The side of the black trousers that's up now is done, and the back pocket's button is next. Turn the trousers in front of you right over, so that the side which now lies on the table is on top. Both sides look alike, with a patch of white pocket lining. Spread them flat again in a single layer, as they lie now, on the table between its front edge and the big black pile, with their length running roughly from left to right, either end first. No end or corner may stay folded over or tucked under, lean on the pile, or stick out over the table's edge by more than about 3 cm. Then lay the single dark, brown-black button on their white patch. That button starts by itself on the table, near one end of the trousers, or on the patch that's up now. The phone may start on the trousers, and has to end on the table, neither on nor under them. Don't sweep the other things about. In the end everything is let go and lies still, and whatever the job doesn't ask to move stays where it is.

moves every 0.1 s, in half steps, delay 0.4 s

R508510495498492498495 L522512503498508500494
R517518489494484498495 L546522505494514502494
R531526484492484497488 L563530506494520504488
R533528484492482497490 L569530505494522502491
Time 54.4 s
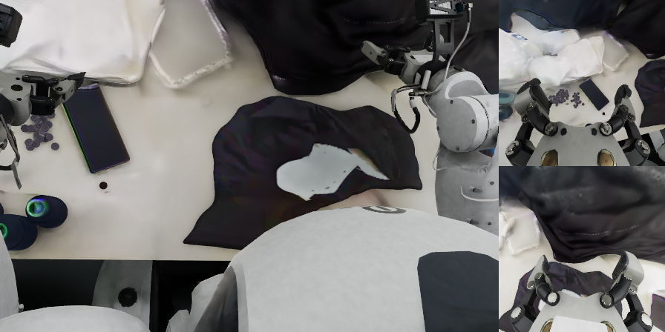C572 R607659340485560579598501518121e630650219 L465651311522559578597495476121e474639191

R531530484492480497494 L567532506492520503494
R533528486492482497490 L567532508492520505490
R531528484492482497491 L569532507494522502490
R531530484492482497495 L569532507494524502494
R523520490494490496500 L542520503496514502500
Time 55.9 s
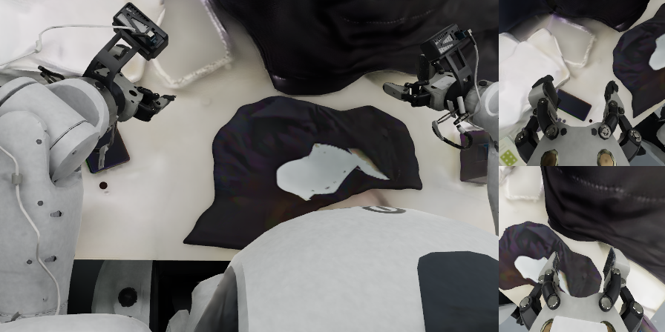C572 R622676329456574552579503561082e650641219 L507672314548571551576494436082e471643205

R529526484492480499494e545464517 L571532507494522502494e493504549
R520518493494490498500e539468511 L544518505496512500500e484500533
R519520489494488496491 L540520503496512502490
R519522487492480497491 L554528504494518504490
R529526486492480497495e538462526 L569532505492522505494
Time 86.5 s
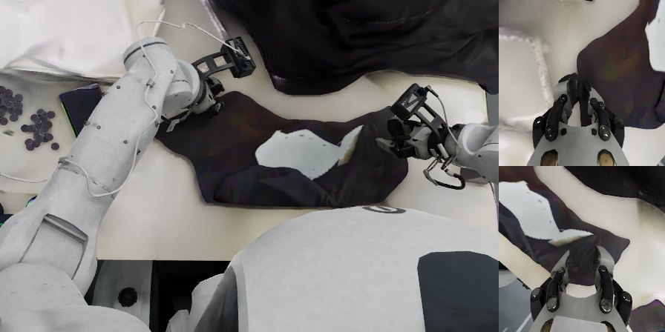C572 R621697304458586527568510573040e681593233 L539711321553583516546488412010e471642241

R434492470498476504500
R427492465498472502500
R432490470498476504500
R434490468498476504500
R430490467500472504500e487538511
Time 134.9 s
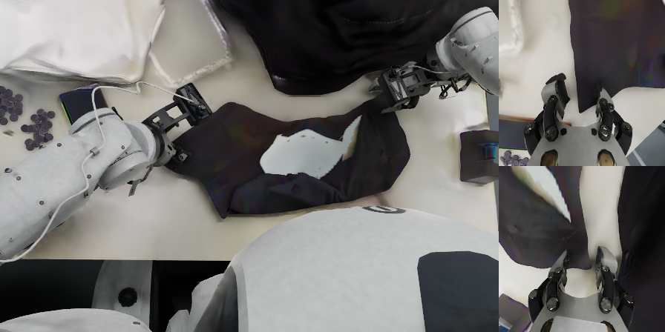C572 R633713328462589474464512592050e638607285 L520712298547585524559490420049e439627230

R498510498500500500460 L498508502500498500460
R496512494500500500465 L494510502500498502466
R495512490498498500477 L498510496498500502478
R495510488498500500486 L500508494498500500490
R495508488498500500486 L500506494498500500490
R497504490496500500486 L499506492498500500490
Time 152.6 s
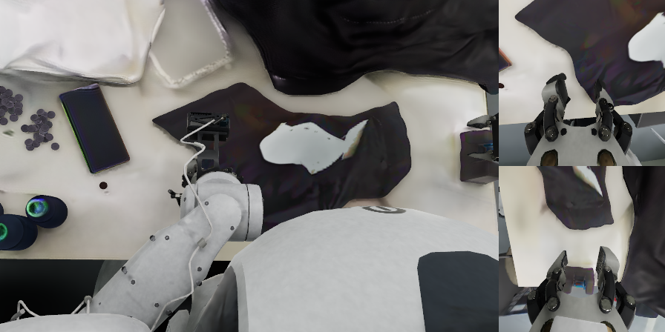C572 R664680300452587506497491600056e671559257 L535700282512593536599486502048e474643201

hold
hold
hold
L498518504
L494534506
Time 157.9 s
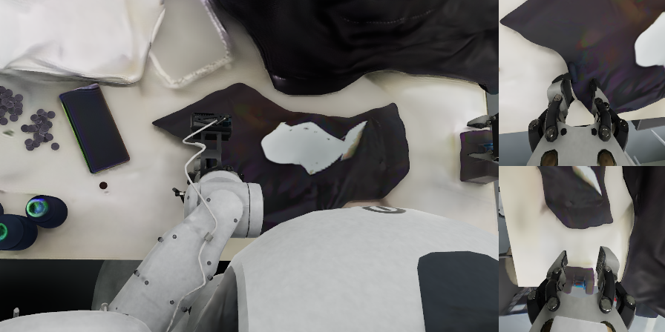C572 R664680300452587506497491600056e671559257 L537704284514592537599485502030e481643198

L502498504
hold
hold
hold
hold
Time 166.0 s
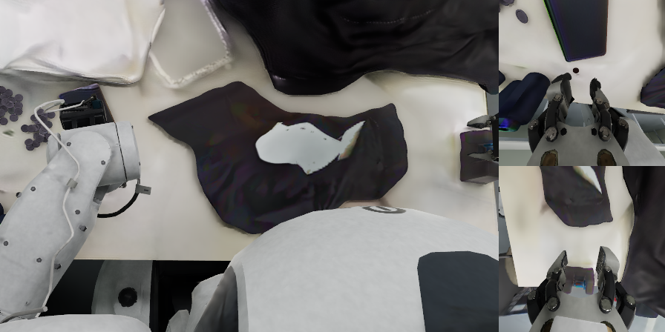C572 R664680300452587506497491600056e671559257 L487704277502600502596497527031e451635206

L492500499498500502500
L496502500
Le490496507
Le492494505
hold
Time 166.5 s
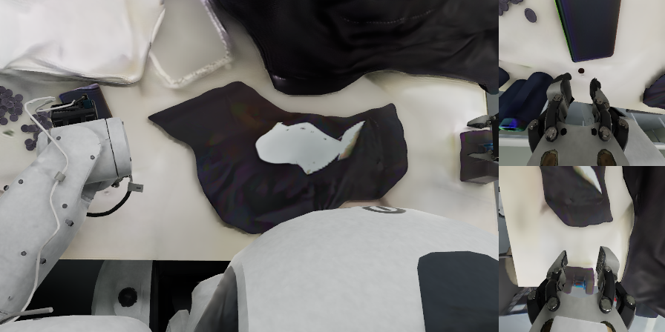C572 R664680300452587506497491600056e671559257 L485705277502600500596498529031e447633207

hold
hold
hold
hold
hold
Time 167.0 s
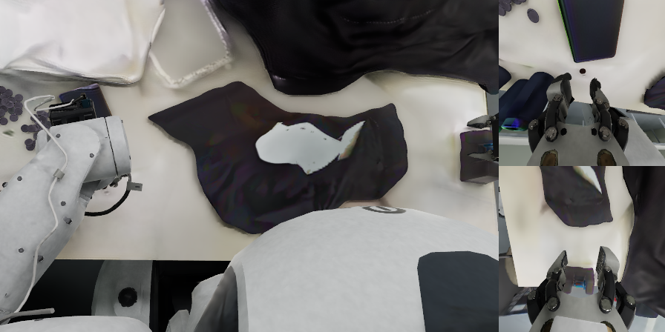C572 R664680300452587506497491600056e671558257 L484705277502600500596499529031e446632208

hold
R474504498498506500500
R449506493498510498500
R431506491496512498500
R427506491496512500500
R425504491496512500500
R425504493496512500500
R423504493496512500500
R423506491496512498500
R451504493498506500500
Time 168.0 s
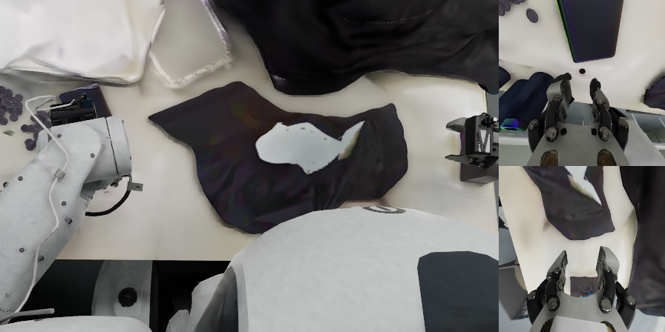C572 R649682298454589509509495599056e670556256 L484705277502600500596499529031e446632208

R449504491498506500500
R439508494496512498500
R421506487494512500500
R451504491496506500500
R451504489496506500500
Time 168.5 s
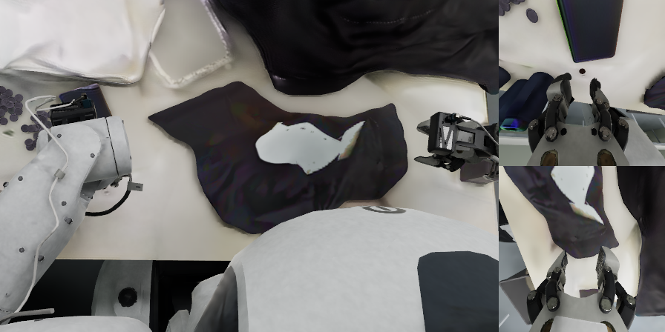C572 R634684297457590511519497598056e669555258 L484705277502600500596499529031e446632208

R439508492496512498500
R421508487496512500500
R451506489496506500500
R451506489496506500500
R439508492496510498500
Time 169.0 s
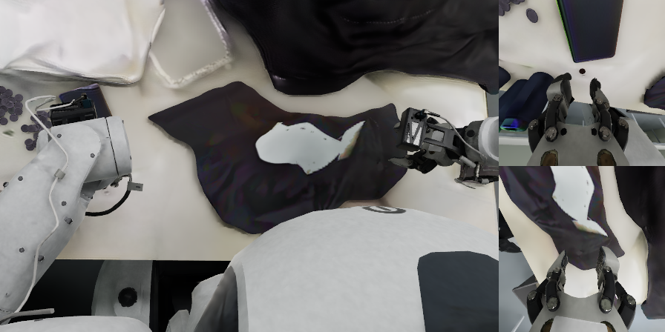C572 R619685295459590513529500596056e667557261 L484705277502600500596499529031e446632208

R423508485494510500500
R451506487496506500500e495522516
R451506487496506500495e493526518
R437508490496512498495
R423508485494512500500
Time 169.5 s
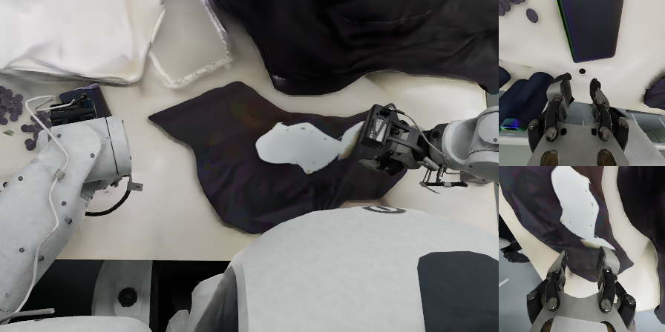C572 R604687294461591514539502592056e665561267 L484705277502600500596499529031e446632208

R451506485496506500500
R453510483498508498500
R441512480496514496500
R424512471494514496500
R453508481496508498500e479538521
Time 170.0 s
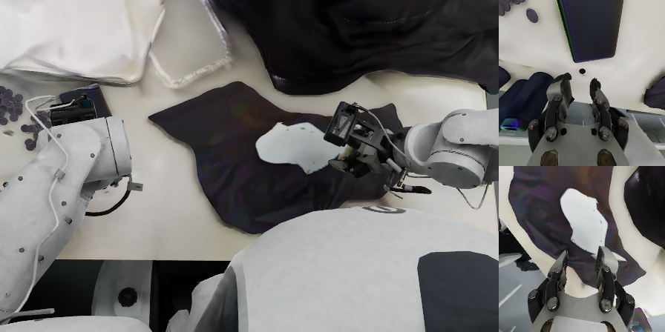C572 R590688292463592515546504589052e660568275 L484705277502600500596499529031e446632208

R452510477498508498500e479544519
R444514478498518494500
R425516465496518494500
R450510477498510498500
R450510477496510498500
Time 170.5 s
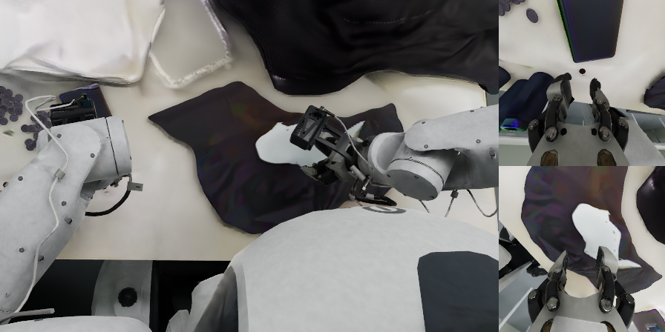C572 R579691289469593518558503582052e652576282 L484705277502600500596499529031e446632208

R445514480498518494500
R426516469498518496500
R452512477498510498500
R452510477496510498500
R444514478498518494500
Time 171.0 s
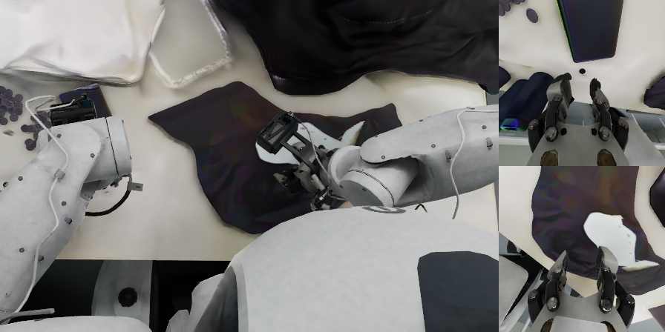C572 R565694284477595521569501572052e640587289 L484705277502600500596499529031e446632208

R432514478499516492500
R457510491502510494500e391470515
R460506495504506496500e422486503
R465510492502510494500
R459508487500510496500
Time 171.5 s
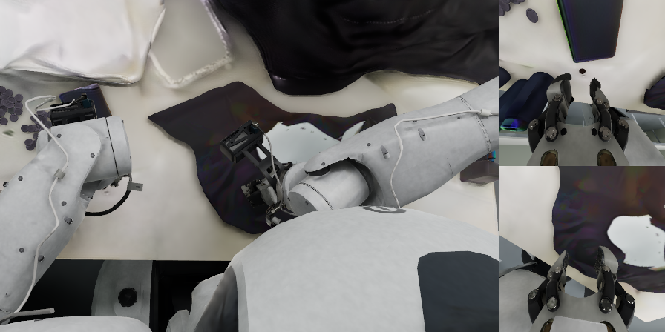C572 R551698277485597520580500560052e620592294 L484705277502600500596499529031e446632208

R467506486500510498500e445498494
R471504492500506498500e453494493
R480504497500504498500
R486504499
R485504493500504498500e464486494
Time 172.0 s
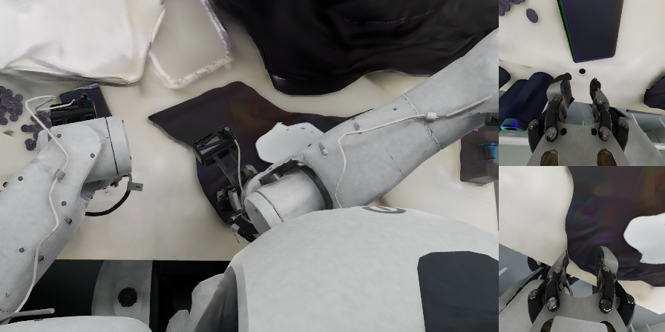C572 R542700274490597521585497553052e602590295 L484705277502600500596499529031e446632208

R485504493e455478493
R486502501502502498500
R488502503502506498500
R490502499e467478492
R492500495e469474492
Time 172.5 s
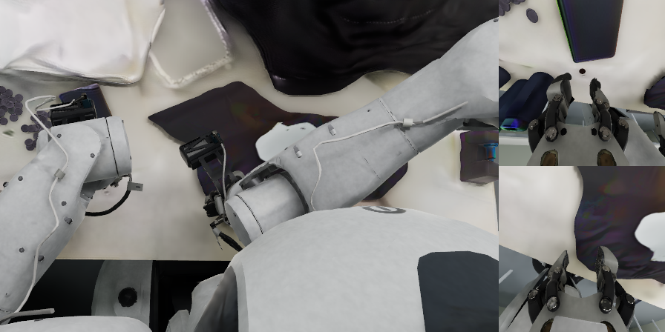C572 R537701272492597521586496551052e593589293 L484705277502600500596499529031e446632208

R501498508
R502500506
hold
hold
hold
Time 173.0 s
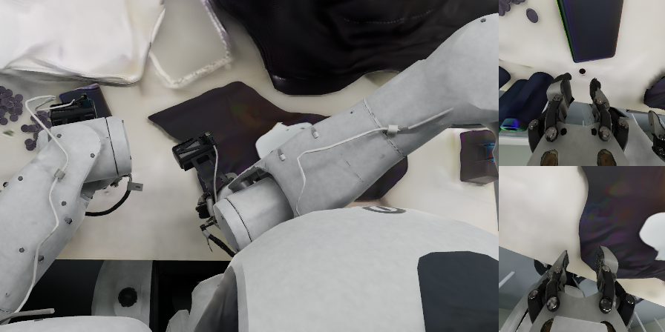C572 R536701272493597522587495548052e587586292 L484705277502600500596499529031e446632208

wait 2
R504516500
R508532499
R508526497
R506522496e484502495
R502524498e484502493
R506524502
R504516500
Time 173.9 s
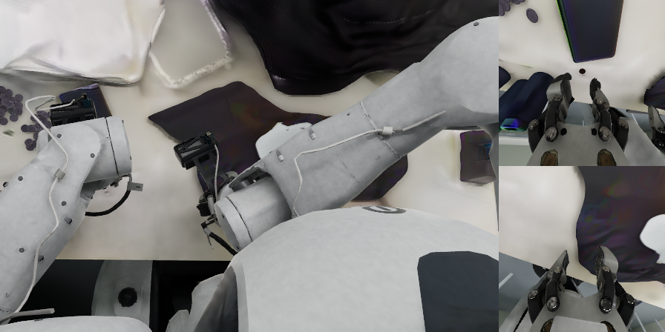C572 R537705273494597522588495548052e586587292 L484705277502600500596499529031e446632208

R502514496
R500514498
R500516496
R500514496
R500512496
